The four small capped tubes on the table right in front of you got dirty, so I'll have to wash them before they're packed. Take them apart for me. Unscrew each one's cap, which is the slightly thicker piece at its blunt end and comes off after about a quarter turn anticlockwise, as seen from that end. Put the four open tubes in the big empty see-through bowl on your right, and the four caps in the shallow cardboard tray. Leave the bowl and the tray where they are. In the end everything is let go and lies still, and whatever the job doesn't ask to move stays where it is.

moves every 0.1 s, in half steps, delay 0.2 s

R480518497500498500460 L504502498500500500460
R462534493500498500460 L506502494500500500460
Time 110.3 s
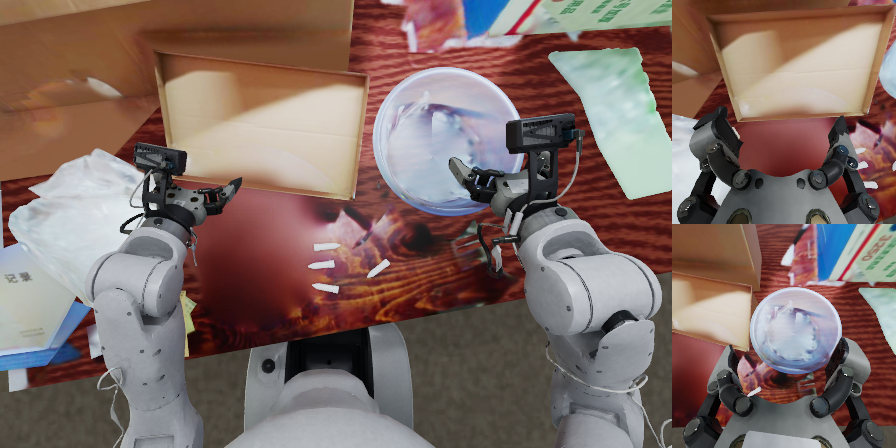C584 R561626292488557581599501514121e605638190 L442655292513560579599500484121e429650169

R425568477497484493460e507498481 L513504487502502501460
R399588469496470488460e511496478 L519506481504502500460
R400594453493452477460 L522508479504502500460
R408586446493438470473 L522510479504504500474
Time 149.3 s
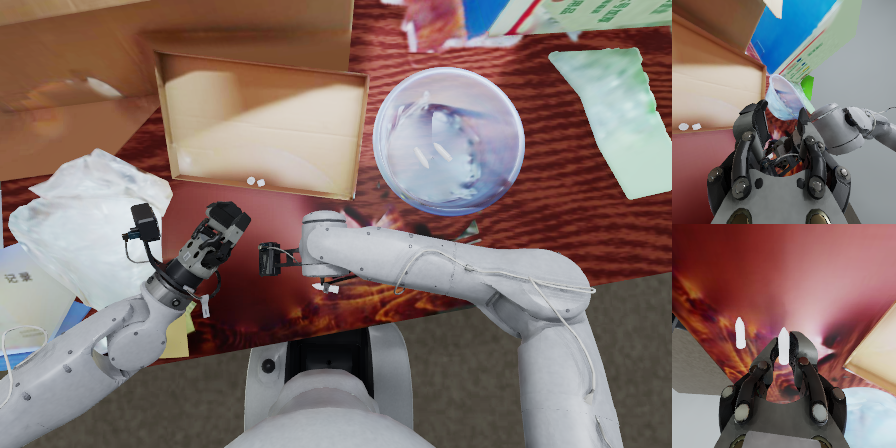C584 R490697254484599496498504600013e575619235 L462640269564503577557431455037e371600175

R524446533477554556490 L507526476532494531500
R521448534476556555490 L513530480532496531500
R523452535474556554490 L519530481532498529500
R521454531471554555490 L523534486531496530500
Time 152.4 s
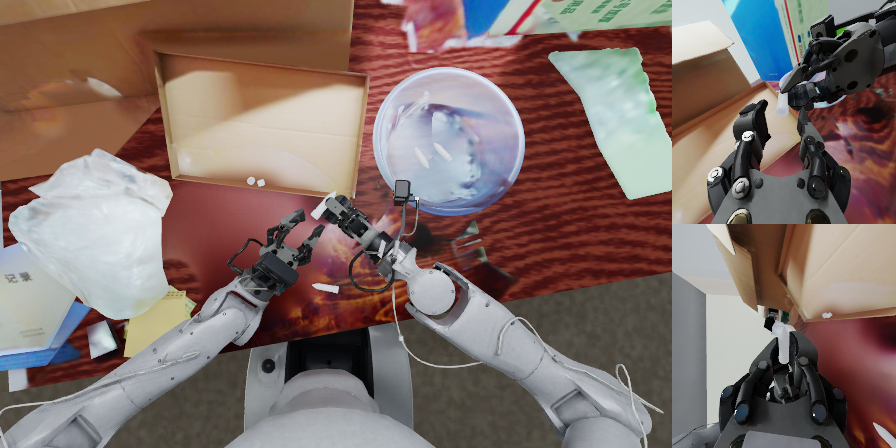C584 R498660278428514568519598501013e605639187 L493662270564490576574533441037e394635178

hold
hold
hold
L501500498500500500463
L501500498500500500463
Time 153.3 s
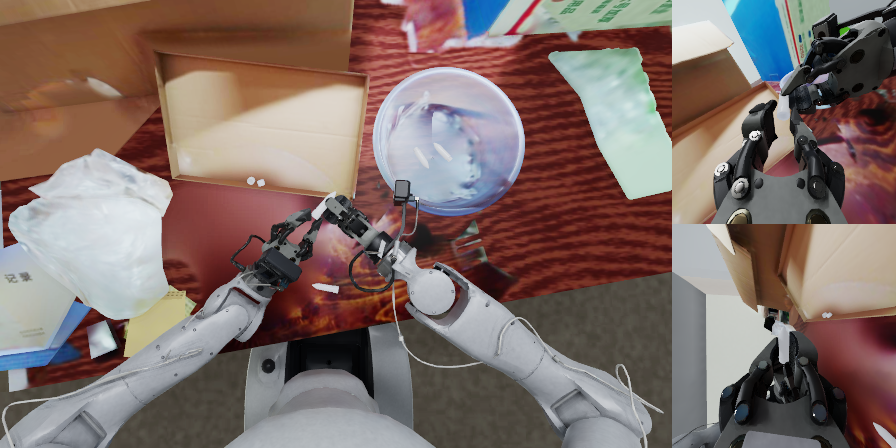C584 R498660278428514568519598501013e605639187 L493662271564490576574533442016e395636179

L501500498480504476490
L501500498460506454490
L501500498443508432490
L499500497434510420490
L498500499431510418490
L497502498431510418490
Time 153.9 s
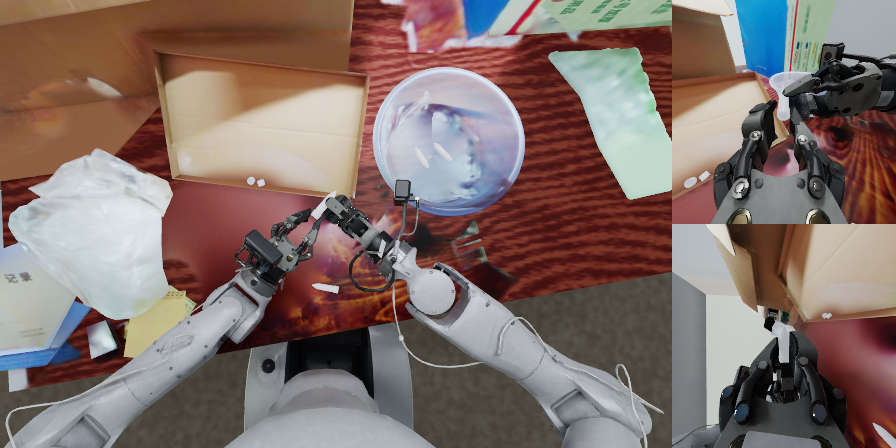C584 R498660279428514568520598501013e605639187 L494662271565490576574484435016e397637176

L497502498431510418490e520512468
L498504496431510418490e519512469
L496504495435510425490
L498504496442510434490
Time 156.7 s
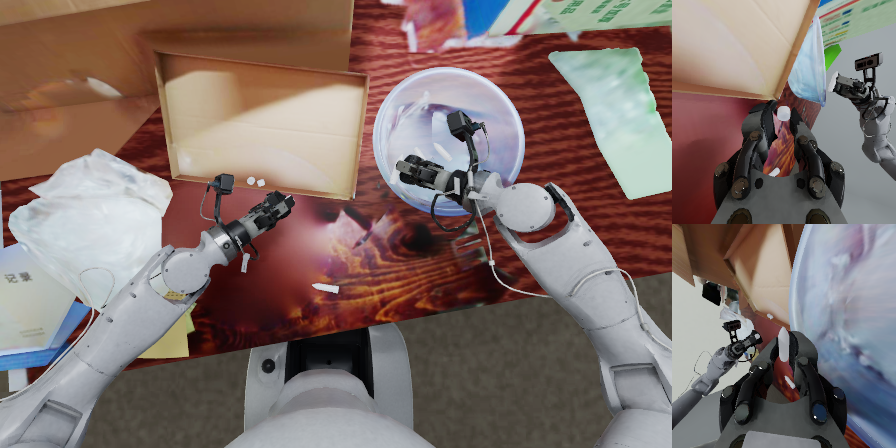C584 R537669299430557542566574510013e616620202 L477682283573538556553416489016e390630186

R587576534490474440490 L484540553501522557490
R579592525488476443490 L485542547500524558490
R572598520486478447490 L487540544500524558490
R558596509488484462490 L490538539500520549490
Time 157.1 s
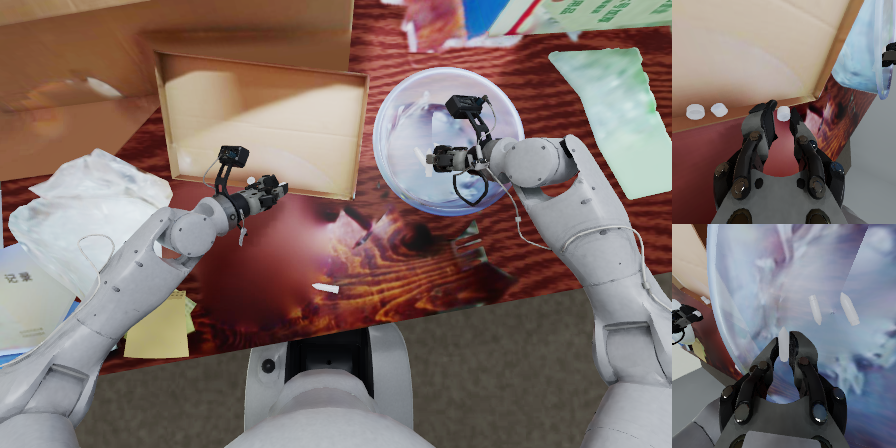C584 R557685306455585526589541522013e610616215 L472693293559567545580444478015e393628200

R542586507495490478490 L495536532500516538490
R532564501497496489490 L495532520500508523490
R521542496 L497524512500504512490
R508520498 L499514506
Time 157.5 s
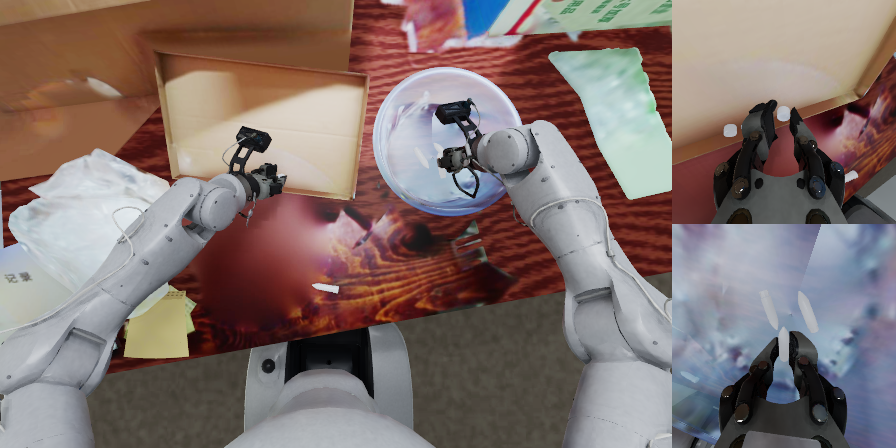C584 R568702308474595517593520529013e600617224 L470701300541583538590471467015e400626213

R504510498 L501504503
R501504498
R502504497
R502502497
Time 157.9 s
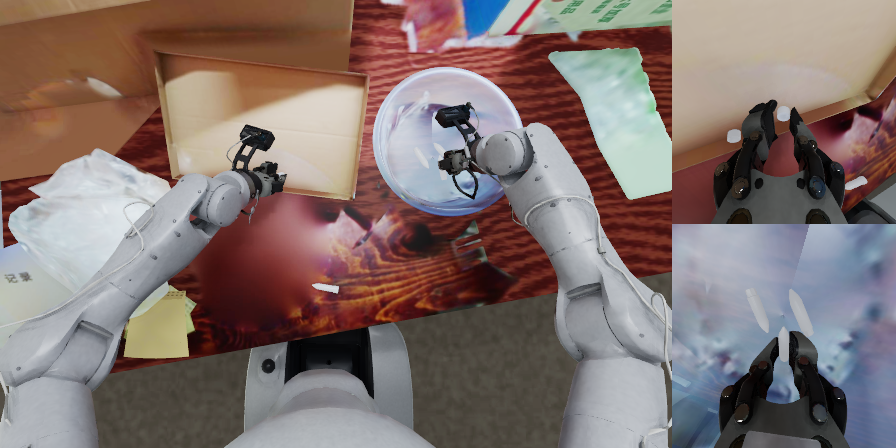C584 R569706308475595517594520529013e598618225 L470703301538585538591474467015e402626215

R502502497
R504504498
R504504498
R504504498
R502502497
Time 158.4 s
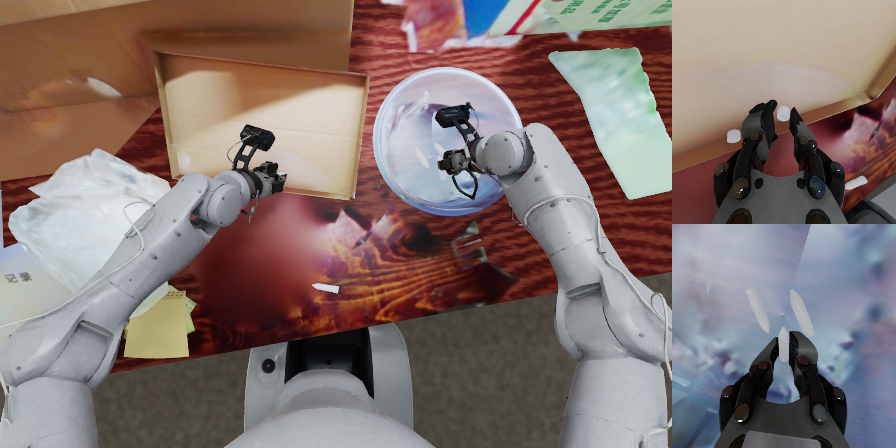C584 R569706308474595517593520529013e598618225 L470703301538585537591474466015e402626215

R502502497
R502502497
R504504498
R504504498
R504502498498500499526 L500498500500500500523
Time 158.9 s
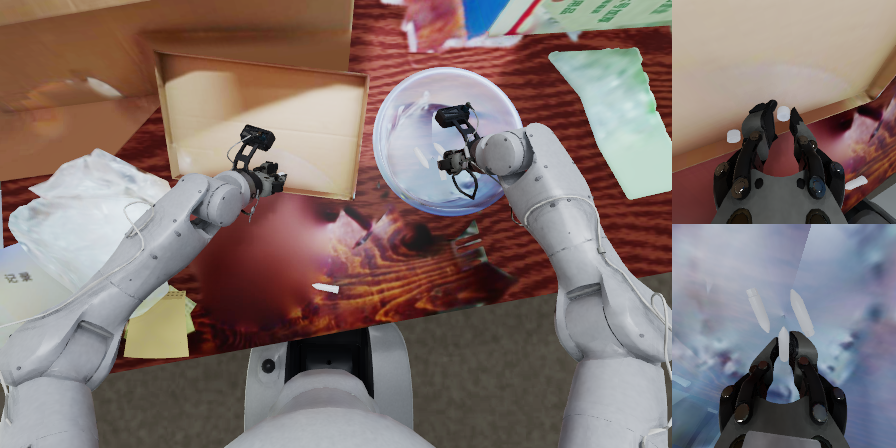C584 R569706308474595517593520530013e598618225 L470703301538585537591474466015e402626215

R501500498498500499526 L500498500500500500523
R499476495500500500521 L498494499500500500519
R496454491500500500505 L496492500
R489414477 L491486499
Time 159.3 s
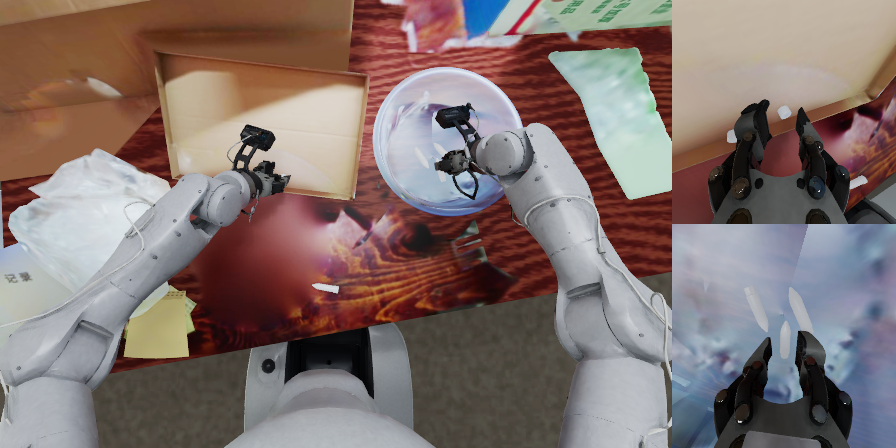C584 R569706308475595516594520529035e600617224 L470703301538585537590474466035e402626215

R480384464 L488482500501500498500
R462376451 L487478499504500498500
R450386439 L486478496505500499500
R430412422502494501500 L488482493505500499500
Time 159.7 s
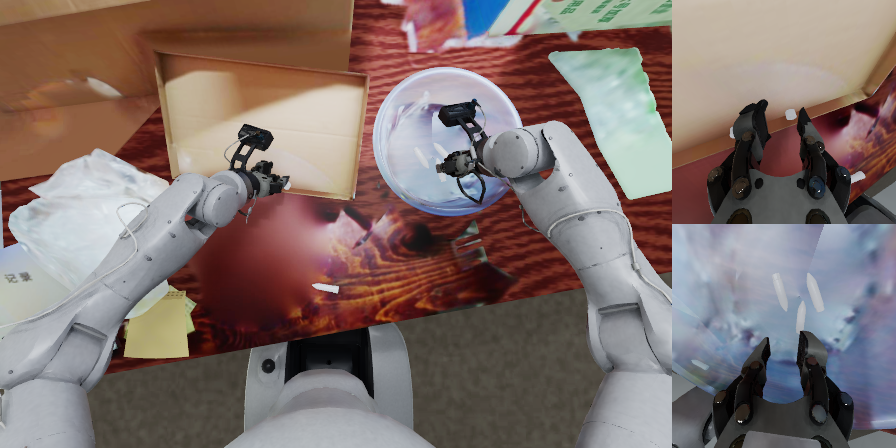C584 R565689301475596515594520528037e608613220 L469701300539584537590474465037e400625214

R420430416503490502500 L489484491507500497500
R410458410505474503500 L489484491507500497500
R406474408507462504500 L489484491507502497500
R406496408506454501500 L491484492509502496500
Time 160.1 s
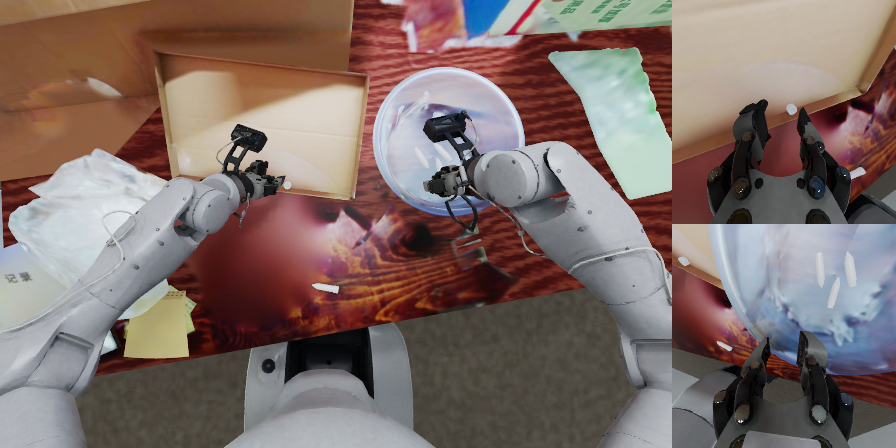C584 R551672286473595516592520533037e615609214 L467697299540582541589475463037e396624211

R405508409505452499500 L489486491509502496500
R404522408506452494500 L491488488508502498500
R401528409507450493500 L490486489510502499500
R402538407505450489500 L493486489511502497500
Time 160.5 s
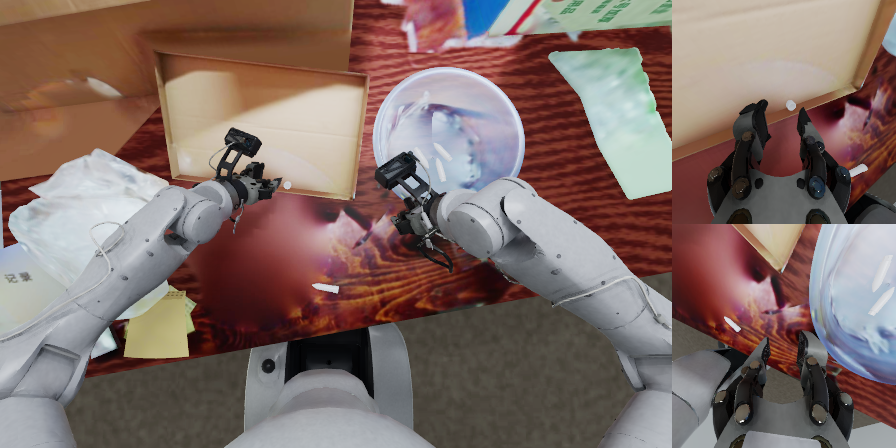C584 R533671269470595512578517561037e614610214 L465694297543578545588475460037e392623208

R403544410504452486500 L493488489509502496500
R405550414503452480500 L494490487509502496500
R407554418502452478500e401508573 L493488489511502497500
R411562423500452474500e380498577 L494488487510502499500
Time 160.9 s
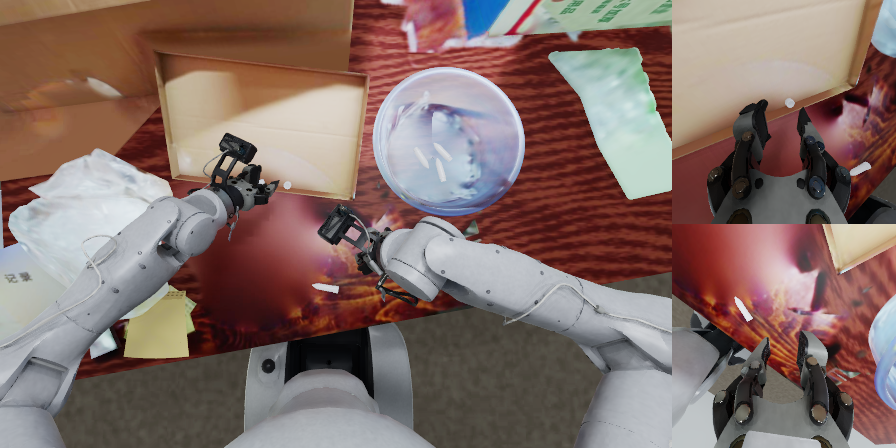C584 R515679252476597506554508584037e604615222 L465691296545574550587476456037e389621204

R422566432500450469500 L494488487510502499500
R435564442500460474500 L495490490508500498500
R445560448498472480500 L495494490508500498500
R465546465497486489500e428490522 L495496492
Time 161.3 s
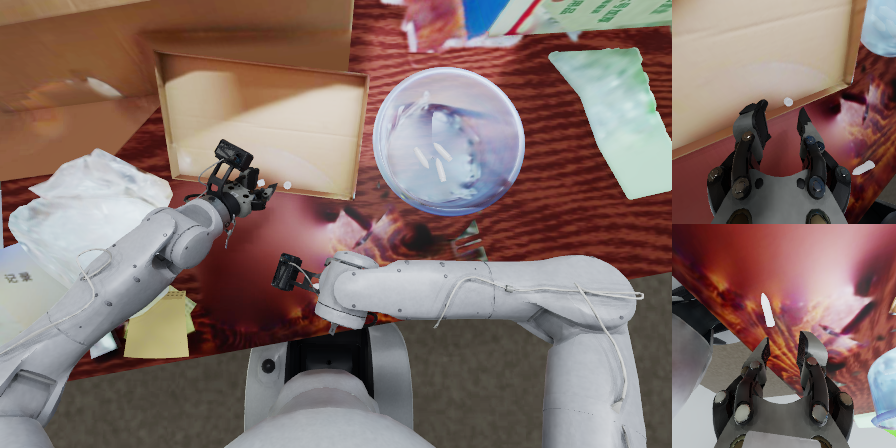C584 R499692237493600501526501597037e582617234 L464688293547570554586479453037e386620200

R477532477499494495500e453478520 L496498495
R495512501 L497498498
R499504502 L497498501
hold
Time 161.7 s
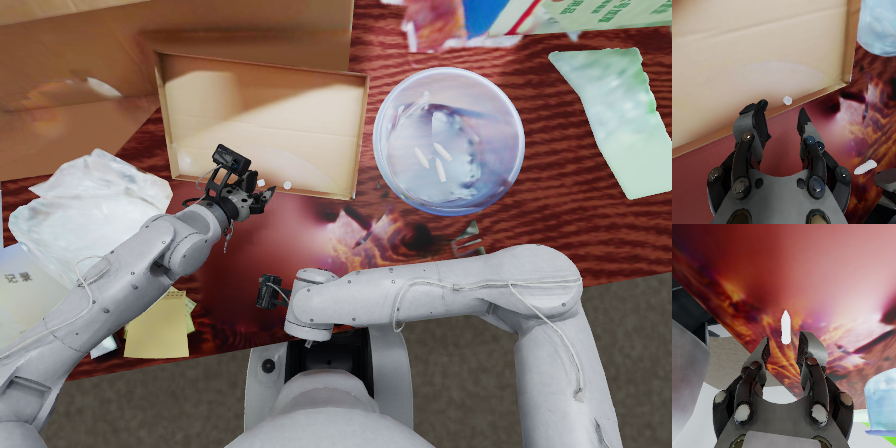C584 R493700231501600499517500599037e569617238 L464687292548568556585479452037e385619199

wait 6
R502522501
R505544503
R508552498
R507548497e491504499
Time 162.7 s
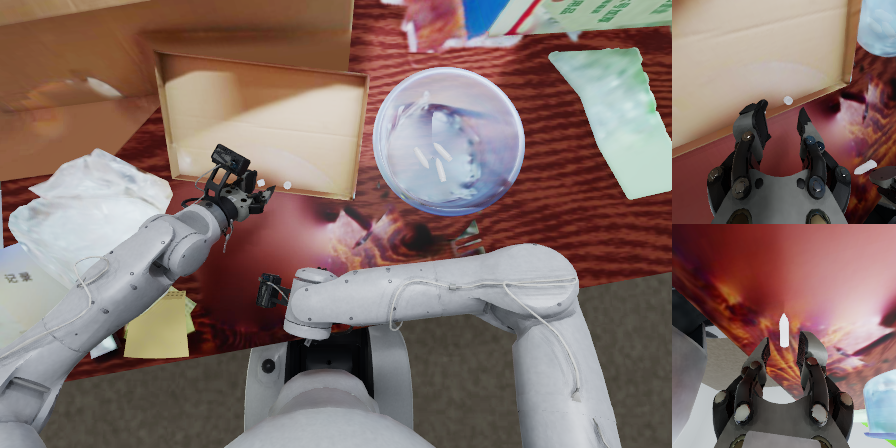C584 R493703232501600500517500599037e568617238 L463687292547568556586479453037e385619198

R502532497e489496503
R502518501
R499506502
hold
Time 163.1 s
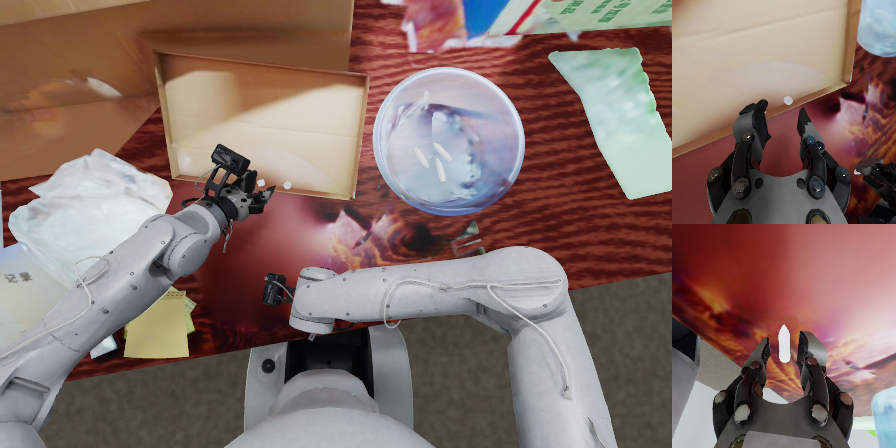C584 R494711231501600500517500599037e567618237 L463687292547568556586479453037e385619198

hold
hold
R498502499500502500463
R498502499500502500463
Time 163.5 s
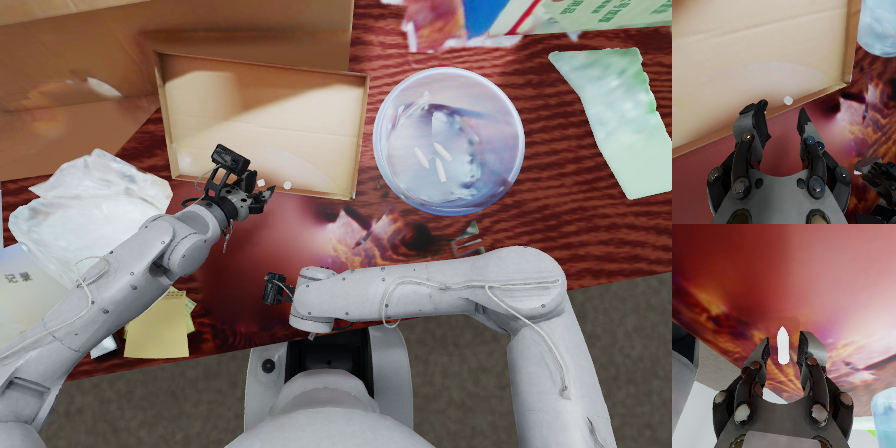C584 R494711232501600500517500599037e566618237 L463687292547568556586479453037e385619198

R498500499499500502475
R498500499499500502487
R500500500500500500487
R500500500500500500487
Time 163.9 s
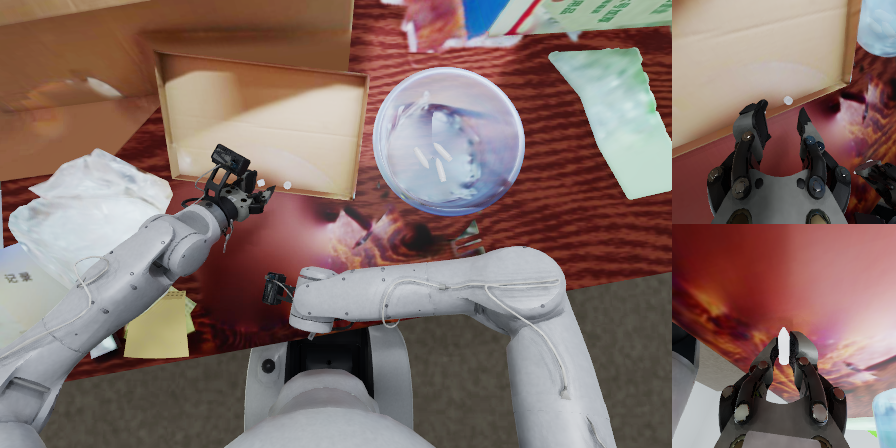C584 R494712232501600500517500599014e566618237 L463687292547568556586479453037e384619198

R503478511 L500494493508502498500
R503456523 L498486487514504497500
R502428550498518518490 L499480471523506497500
R505414569495534535490 L501470463533508496500
R512420576491550549490 L506474452534508498500
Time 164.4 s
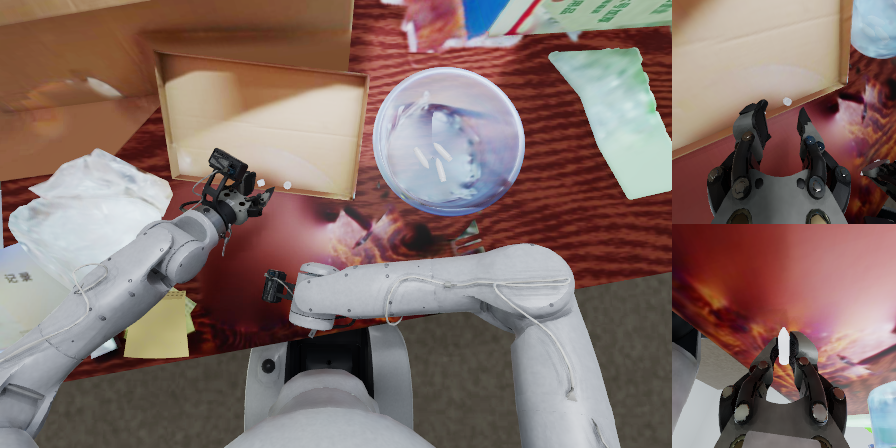C584 R494706234499600498519502598014e570616237 L463685291549562561585482450037e383618196

R510432567487556555490 L509478451534508498500
R516442559484560556490 L516478451534510498500
R515444560483560555490 L518480452534510498500
R517446560482560557490 L524480456534508498500
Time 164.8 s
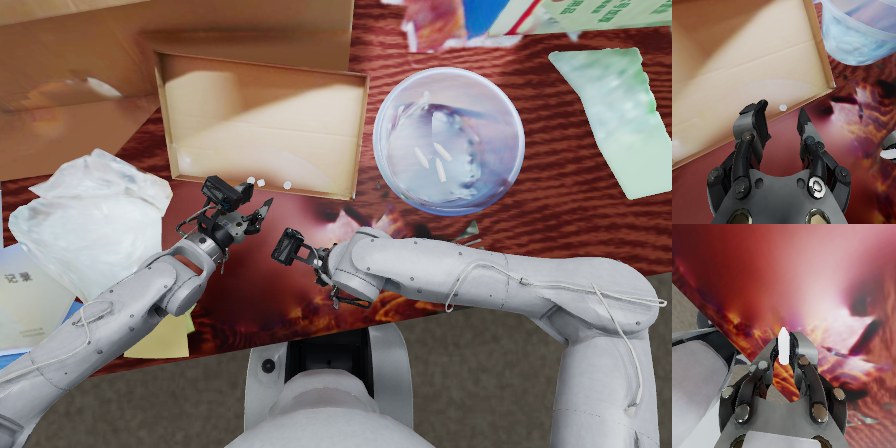C584 R493691247463593498546520586014e591615231 L464677284554542573581495442037e379616188

R516446562482560557490 L528482458536508499500
R516450559479560553490 L536482461536510499500
R514452558479560553490 L536486464535508500500
R513454552479562553490 L541484467533508499500
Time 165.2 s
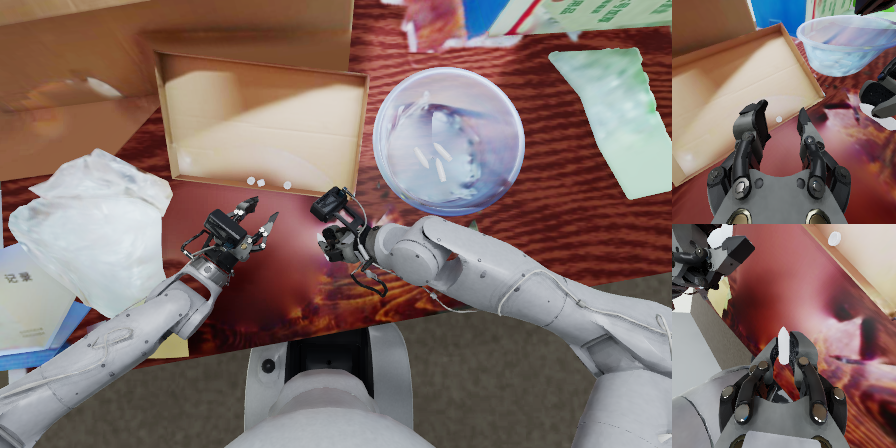C584 R494678259430571510562554557014e607619216 L469671276559520578578511438037e379617184

R513460548478562552490e515540429 L546484467533508499500
R510464541478562552490e502548431 L553482471528508501500e527538491
R508466537478562552490 L561482474521506501500e529538492
R505474526482554545490 L555482482514502499500
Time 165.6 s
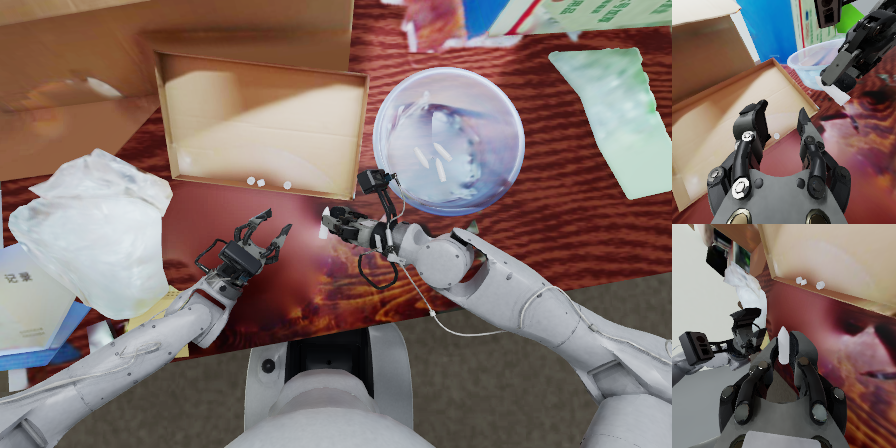C584 R496668272418544537553582520014e611625204 L477666270564500577574527439037e383623183

R500478519483546539490 L549486485508502498500
R496486510489530526490 L535492489
R495488504495516516490 L524492496
R496490502498508508490 L513496498
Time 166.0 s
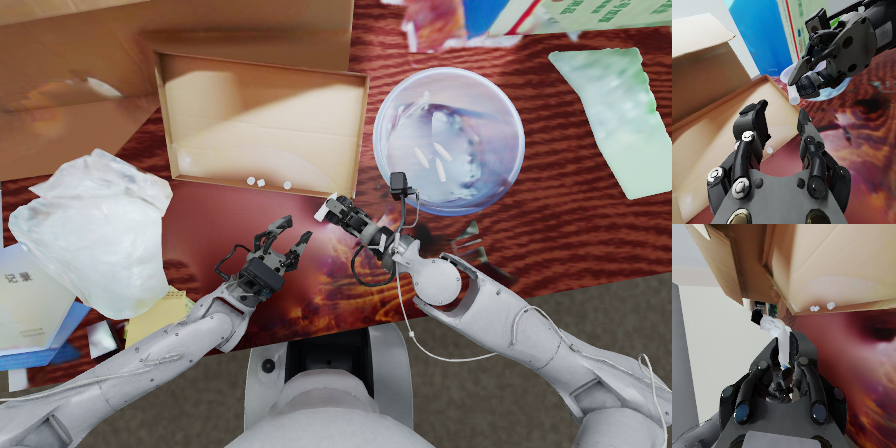C584 R498663278426526562529596494013e609633195 L487663266565493576573532440037e387628182

R497494501 L507498500
R498496499 L504500500
hold
R500496500
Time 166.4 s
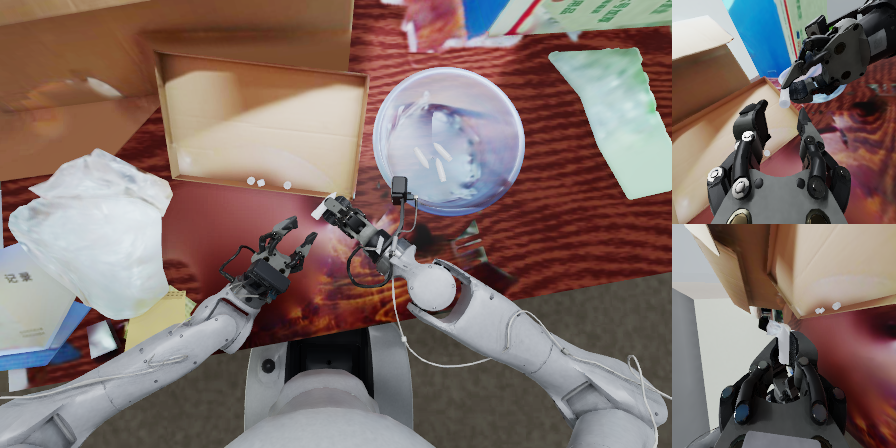C584 R497662278429524566524597491013e608635193 L489663266565493576573532440037e388629182

R501496503
R501496503
R501496503
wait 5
L512500512499500502500
L523500523498498503500
L524496526
L521496522
L511500513
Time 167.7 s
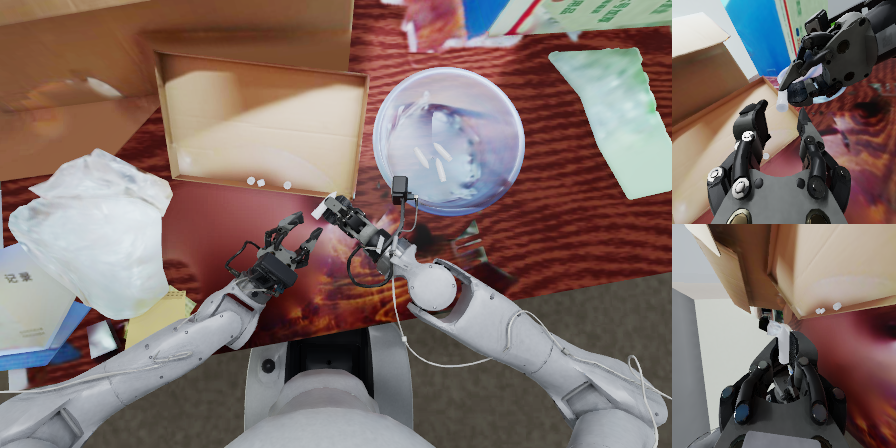C584 R498662279429524566523597491013e608635193 L492663269565495576573533440037e390630184

L504498505
hold
hold
hold
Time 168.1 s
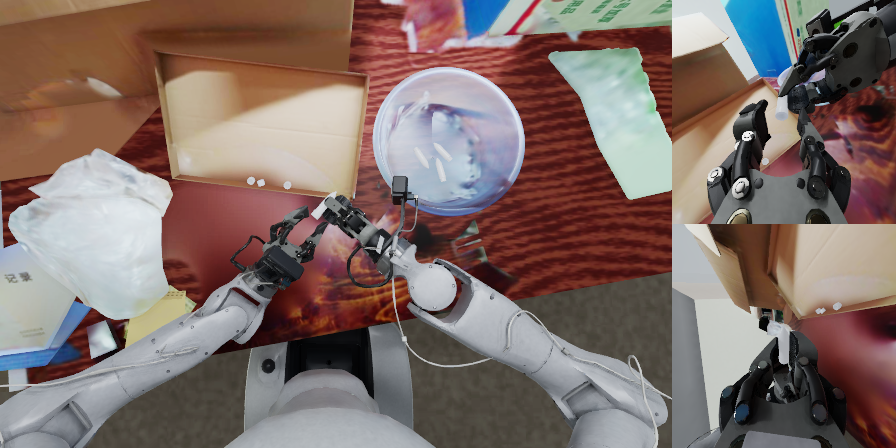C584 R498662279429524566523597491013e608635193 L494663271565494576573533440037e392632186

L500500500498500499463
L500500500498500499463
L498500499500498500475
L502500497500500500485
L502500497500500500485
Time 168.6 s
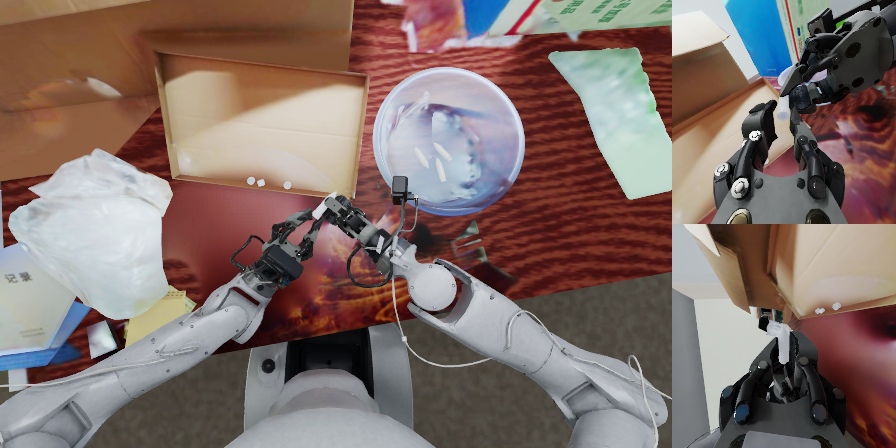C584 R498662279429524566524597491013e608635193 L494663271564495576573533440016e392632186

L502500497500500500485
L502500497480502476490
L502500497459504452490
L499500497444506431490
L499500497434506420490
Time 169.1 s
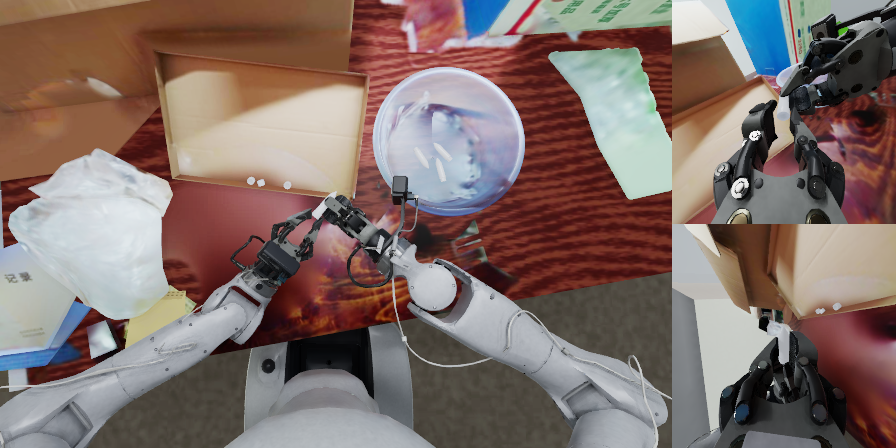C584 R498662279429524566524597491013e608635193 L494663271564495576576518437016e392632185

L499500497431506418490
L499502497431506418490
L498502496429506417490e518518462
L496504495431506418490e520516460
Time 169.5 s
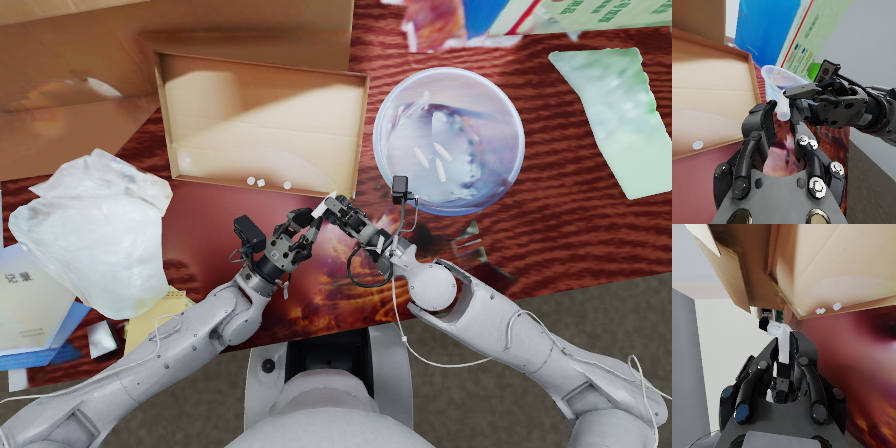C584 R498662279429524566523597491013e608635193 L493662271565494576562446443016e394635180

L496504495435504425490
L499504495441504431490
L499502495458504453490
L499502495474502470490
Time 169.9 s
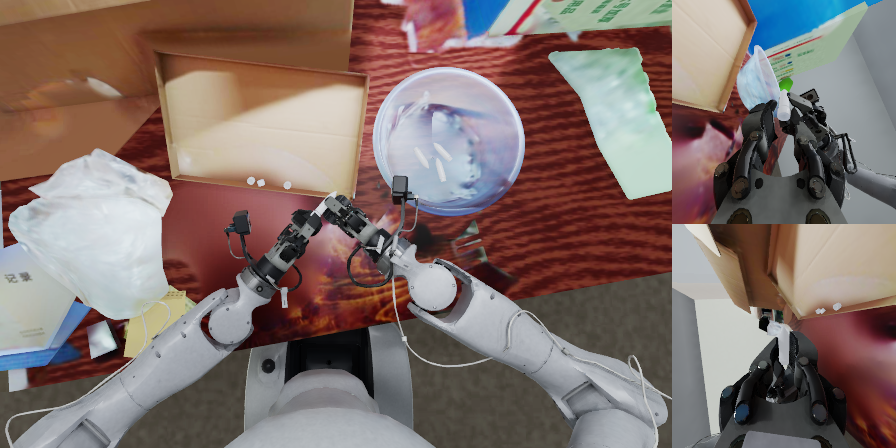C584 R498662279429524566523597491013e608635193 L493662271565493576513403480016e397637175

L491504485488500486490
L481506477
L479506473
L478504475
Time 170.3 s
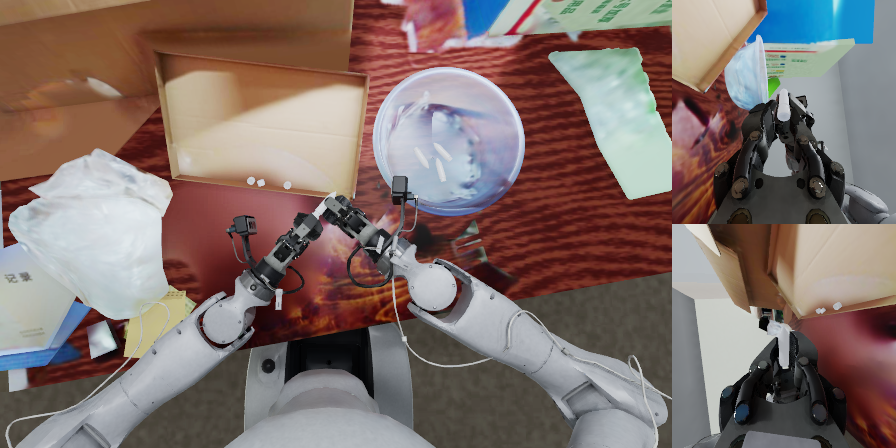C584 R497662279429524566523597491013e608635193 L491662270564493576494400496016e396637173

L485502486
L493502496
hold
hold
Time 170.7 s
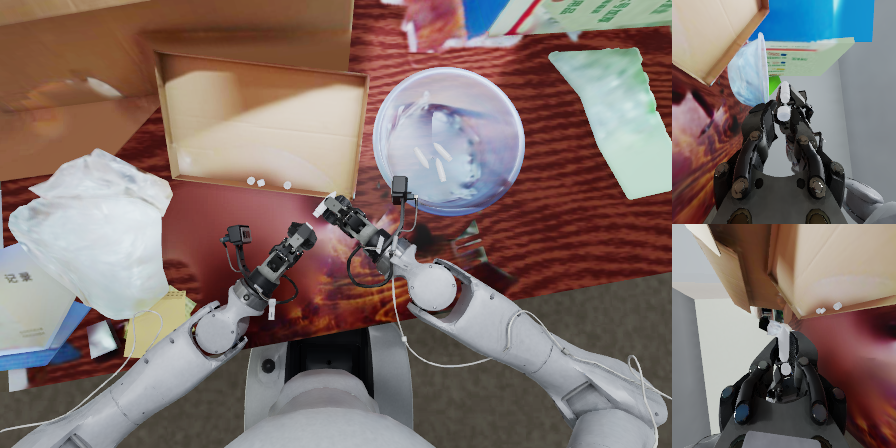C584 R497662279429524566523597491013e608635193 L489663266565493576494400496016e394634170

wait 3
R519496514 L491516511500502504490
R539492528501498498490 L483530520498504508490
R577490559503490488490 L477546542496512526490
R604490580505484477490 L477556554497520540490
R621498593507480462490 L478552564500524549490
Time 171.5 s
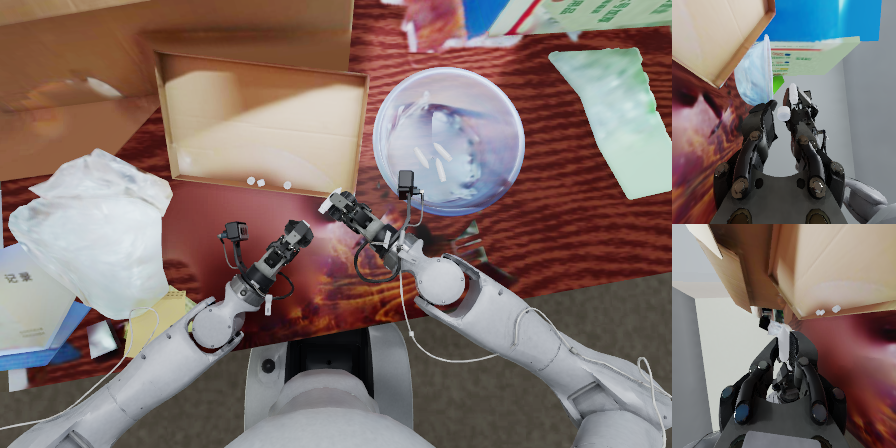C584 R501661281426524563524597491013e610632194 L487668268567498574499400498016e393634173

R617508588507474455490 L483552562499528551490
R612520582505470447490 L490546559501532552490
R607534575502470443490 L490544559503532553490
R595546563500470442490e478476564 L492540556503532553490
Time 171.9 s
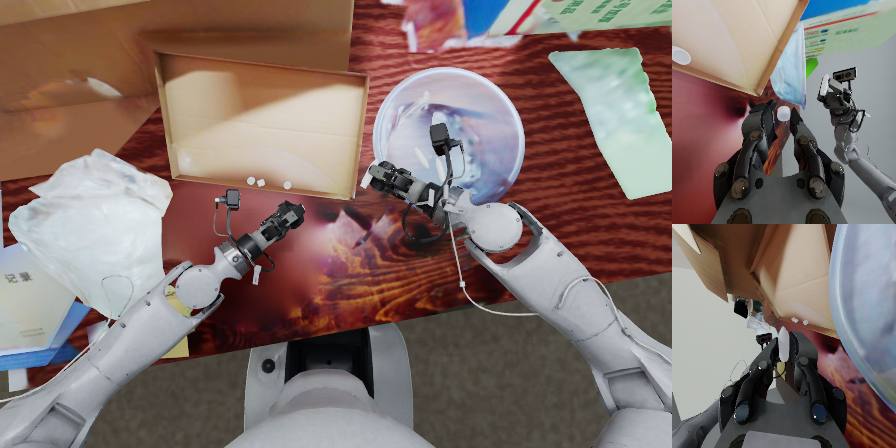C584 R522663296424543549550587501013e615621202 L484680278576525560533406497016e390630185

R584558554499470441490e466482568 L495538553503534553490e526492577
R568572539493470442490 L499534548504536554490e532492578
R561580530490470440490 L497532547504534554490
R552592518490472443490 L498532541504534554490
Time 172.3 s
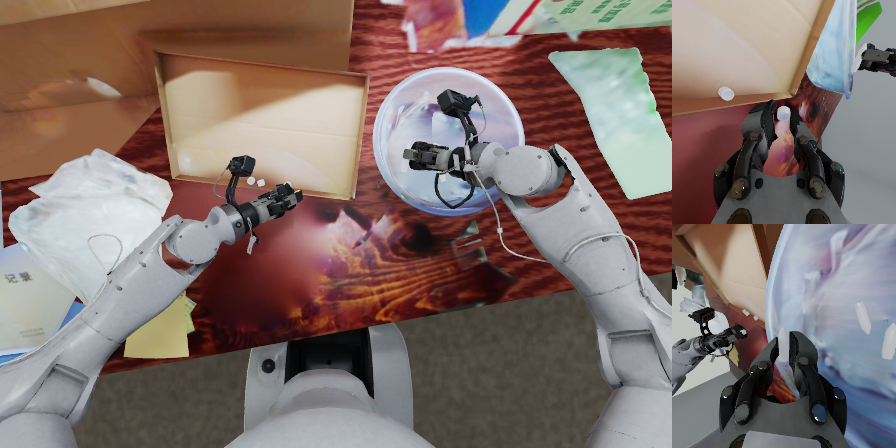C584 R541675306440573533580558516013e611616214 L482690288572555542565426484015e393628200

R545600511490474447490 L499532537503534556490
R535600500491482464490 L500530531504530547490
R526592495495490478490 L502528527505526538490
R519566493497496489490 L500528516502516524490
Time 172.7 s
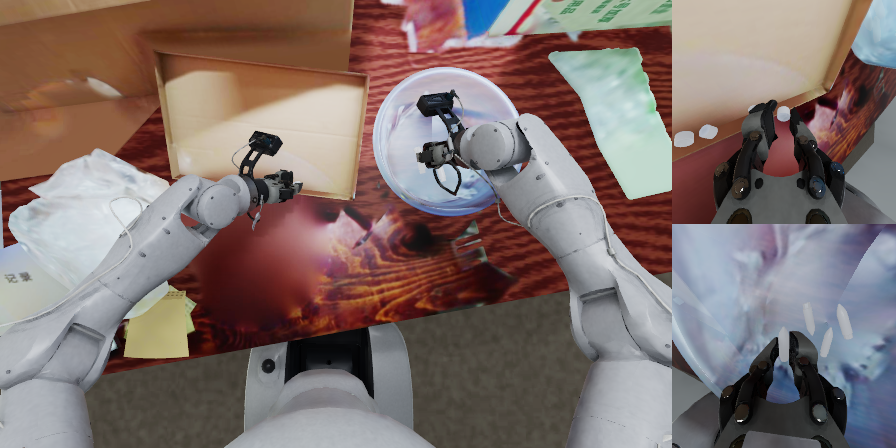C584 R552694309468593518592526530013e601614226 L480698295554579528583456465015e401624215

R509546489 L503520511502508513490
R505520496 L499512506501502505490
R505510496 L502504501
R501504498
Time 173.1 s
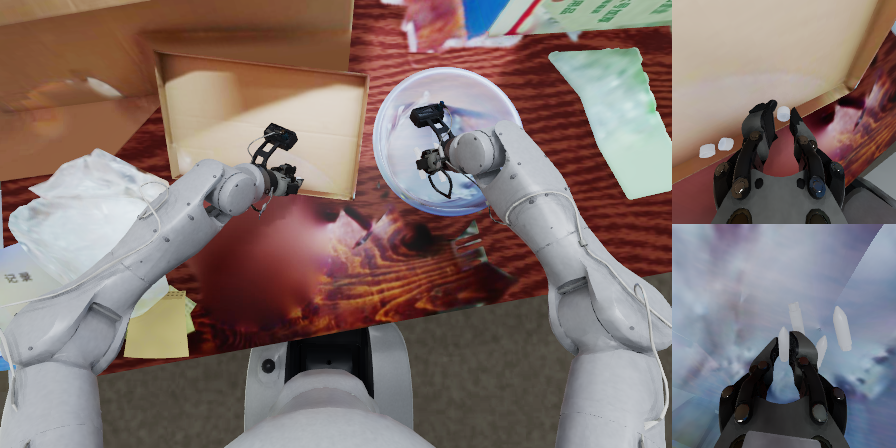C584 R556705308474595516592520533013e595616228 L480703298544587524584470456015e407623222

hold
hold
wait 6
R500498500500500500526 L500498500500500500523
R500498500500500500526 L500498500500500500523
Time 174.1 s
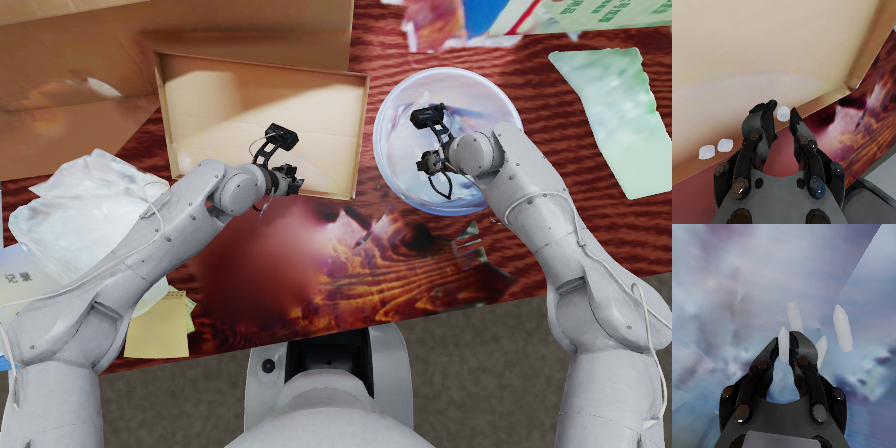C584 R556706308474595516593520532013e595617228 L480703298544587524584470456015e407623222

R500478500500500500521 L500484500500500500519
R499456497500500500505 L498470499
R501416494 L500442493
R502388489 L498424487
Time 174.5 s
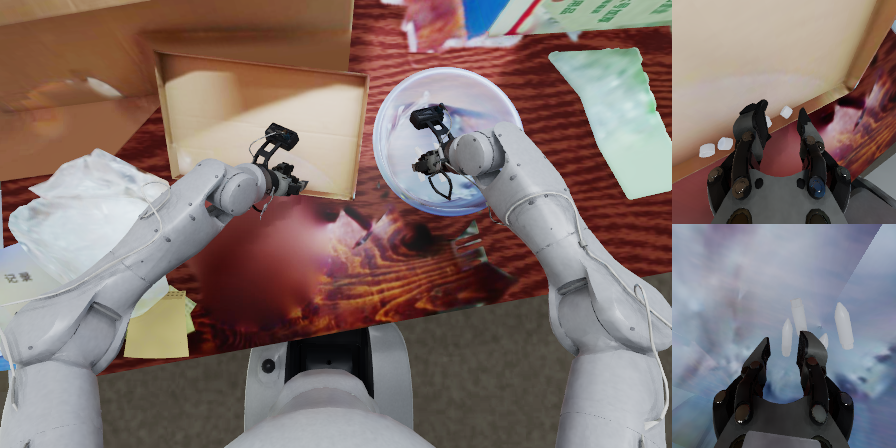C584 R556704307474595515592520533037e597616228 L481702298543587524585470456037e406622222

R502372485 L502414482
R503372480 L498416476
R504390482 L501428475
R504406486 L501440479
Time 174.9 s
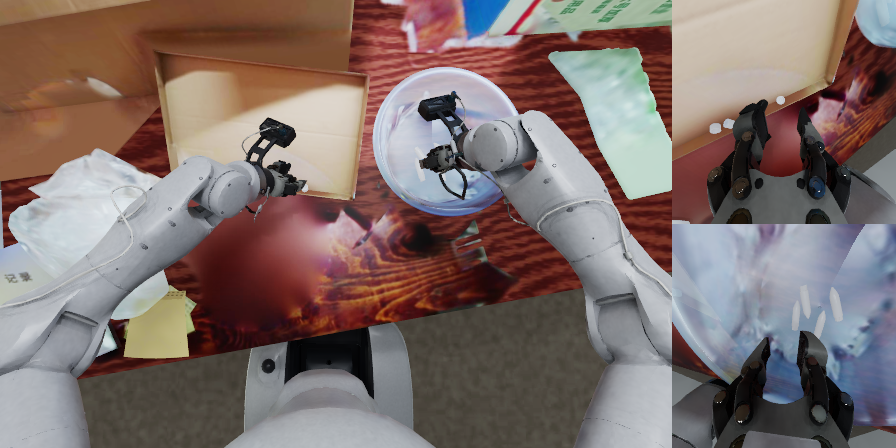C584 R555684303474596514593520532038e605609225 L480688294543587524585470456037e400618221

R504436490 L499458486e489498491
R502458497 L497472493e495502492
R501480498 L499490495
R500490500
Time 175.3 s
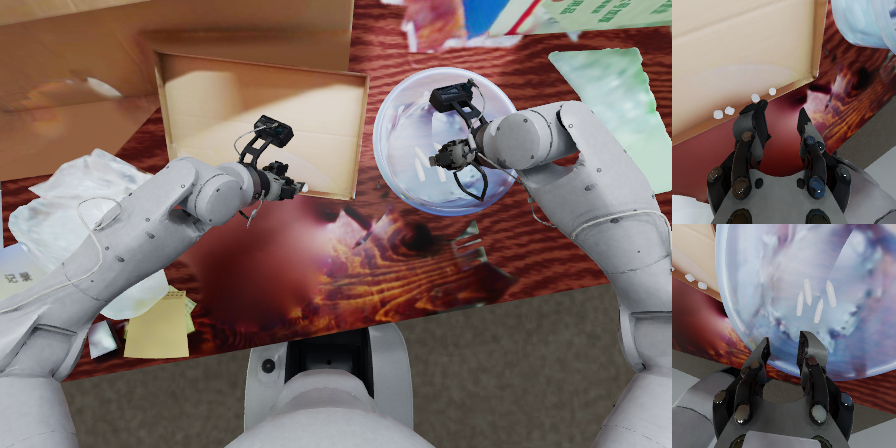C584 R556669300474595515592520533038e611603222 L481677291543587525584470455037e396615220

R500494500
R500496500
R500496500
R501496503
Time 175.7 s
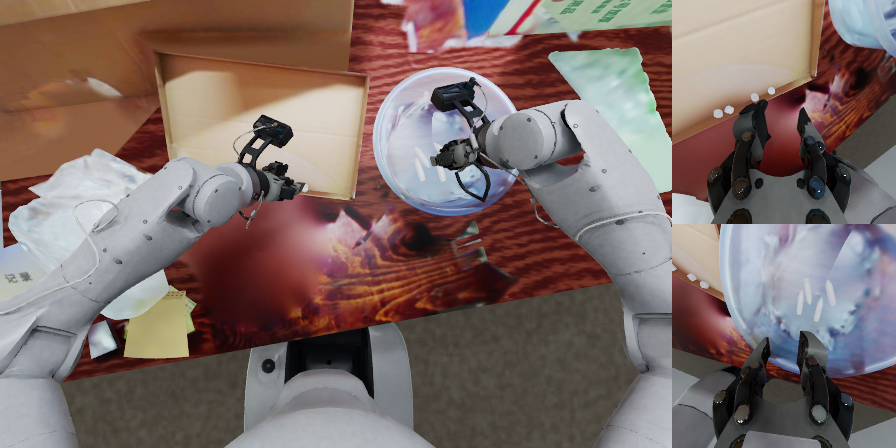C584 R556667300474595515592520533038e611603222 L481676291544587525584470455037e396616219

R501496503
hold
hold
hold
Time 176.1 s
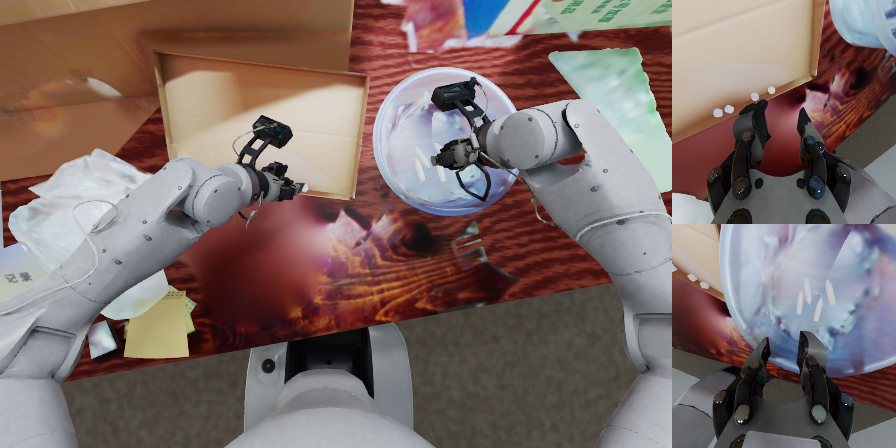C584 R556667300474595516593520533038e611603222 L480676290544587525584470456037e396616219

hold
hold
hold
hold
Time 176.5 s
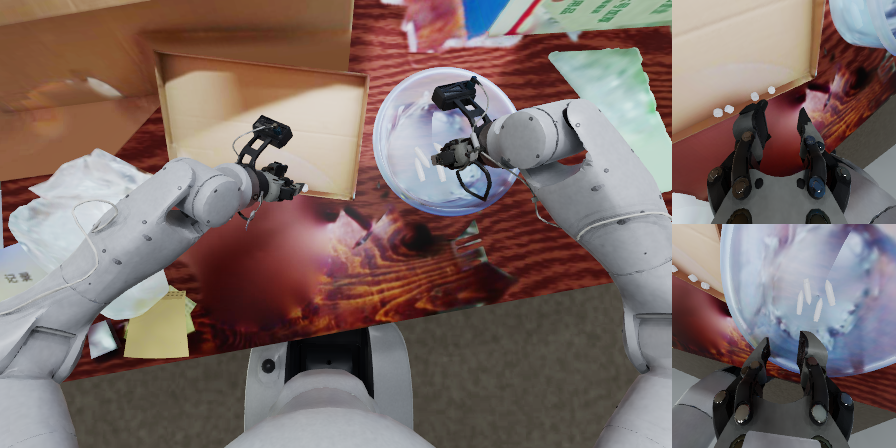C584 R556667300474595516593520532038e611603222 L480676290543587524584470456037e396616219

hold
hold
hold
hold
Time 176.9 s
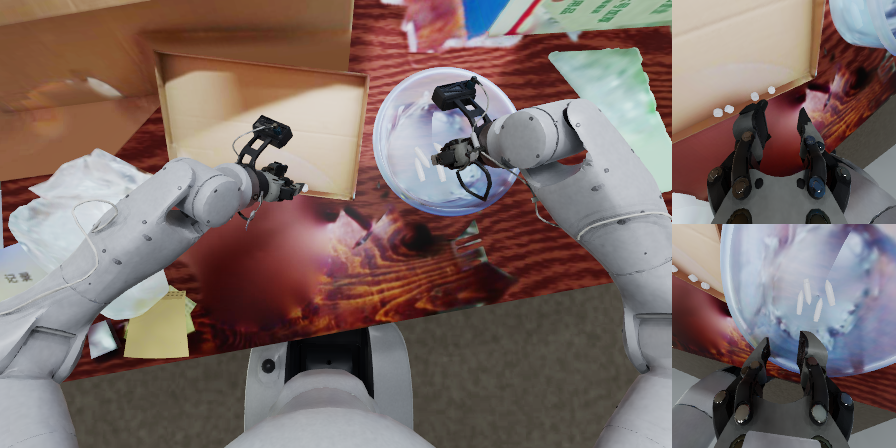C584 R556667300474595516593520532038e611603222 L480676290543587524584470456037e396616219

done
